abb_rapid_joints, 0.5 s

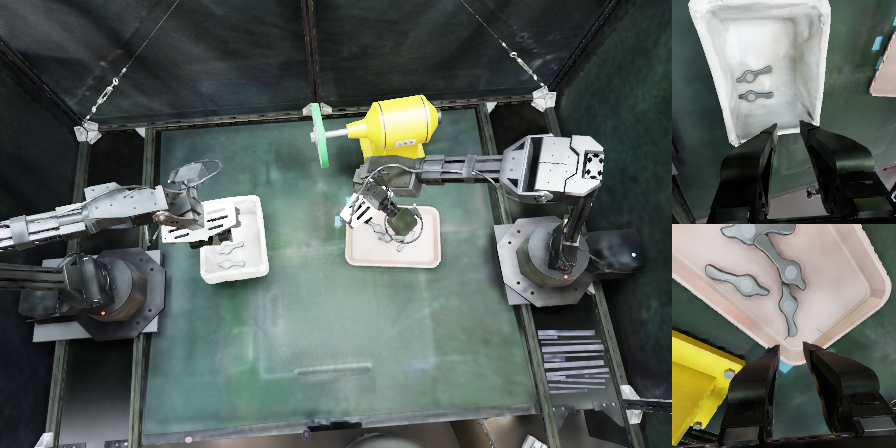R joints -20 15 13 1 60 -152, 139 -94 45, -1 -2 -100, -67 75 -1, 24. L joints 16 -24 40 -3 60 -77, 68 214 148, 2 -25 -97, 9 -96 25, 22. Camera -221 -6 1044, 32 -1 -95, -7 -100 -1
T_ROB_R: MoveAbsJ [-20.1,15.1,12.8,0.7,60.0,-152.2], vmax, fine, tool0;
T_ROB_R: g_MoveTo 23.7;
T_ROB_L: MoveAbsJ [15.8,-23.7,39.8,-2.9,59.8,-77.4], vmax, fine, tool0;
T_ROB_L: g_MoveTo 22.1;

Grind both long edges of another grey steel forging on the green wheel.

T_ROB_R: MoveAbsJ [-19.6,15.0,12.6,0.6,60.2,-152.4], vmax, fine, tool0;
T_ROB_R: g_MoveTo 24.4;
T_ROB_L: MoveAbsJ [15.6,-23.5,38.8,-3.2,60.2,-77.2], vmax, fine, tool0;
T_ROB_L: g_MoveTo 23.0;
